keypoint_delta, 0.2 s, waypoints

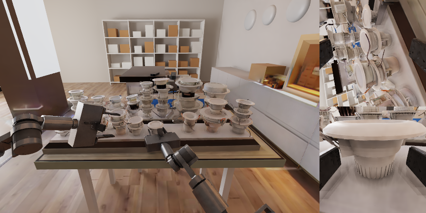R -23 466 767, -24 10 97, 97 1 24, 80. L -212 343 615, 57 43 70, -27 91 -33, 94. Base. Camera 487, 0 38 93, 100 1 0

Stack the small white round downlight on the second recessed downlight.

R498501514496501498505501500 L500500500 B500500500
